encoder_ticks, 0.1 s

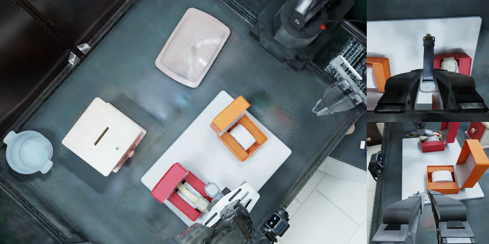R joints 84 -20 52 118 -79 -60, -167 -264 185, 15 84 -51, 99 -17 2, 0. L joints -19 19 -1 0 69 74, -141 45 109, -1 -3 -100, 7 100 -3, 13. Camera 11 13 848, 7 -7 -100, -76 -65 0
3003,1825,2640,3395,1154,1360,0,1827,2267,2042,2051,2830,2887,13

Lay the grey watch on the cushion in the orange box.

3003,1825,2640,3395,1154,1360,0,1881,2384,1847,2051,2870,2957,0
